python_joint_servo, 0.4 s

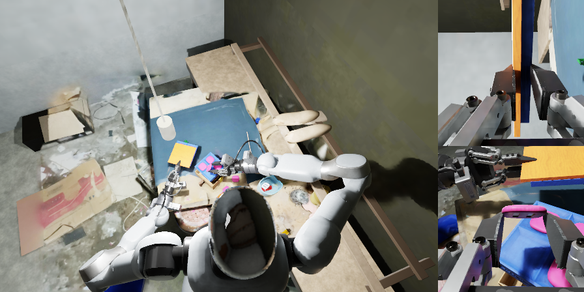R joints 17 48 -87 97 72 7 -16, 442 86 197, 16 89 -43, 97 -22 -9, 38. L joints 69 -38 8 -92 47 8 -38, 499 252 152, 95 -31 5, 5 -2 -100, 16. Camera -86 40 1342, 50 0 -87, -3 -100 -2
right.servo_j([0.304, 0.838, -1.510, 1.699, 1.255, 0.125, -0.284])
right.gripper.move(0.038)
left.servo_j([1.201, -0.659, 0.144, -1.610, 0.812, 0.144, -0.669])
left.gripper.move(0.016)

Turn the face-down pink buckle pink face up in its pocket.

right.servo_j([0.140, 0.810, -1.480, 1.825, 1.161, 0.210, 0.110])
right.gripper.move(0.000)
left.gripper.move(0.000)
